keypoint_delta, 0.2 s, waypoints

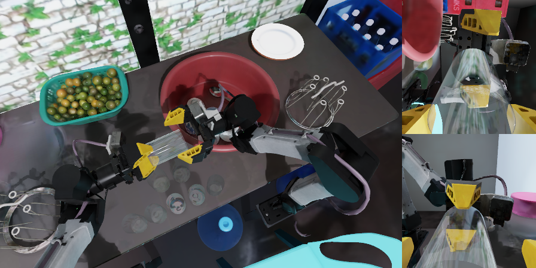R -66 524 221, -90 -13 -41, -42 1 91, 94. L -129 543 182, 88 -1 47, -4 -100 7, 61. Camera 808, 0 91 41, 100 0 0

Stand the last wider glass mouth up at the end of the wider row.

R502500497503500496498503503 L500485503500503496499484506
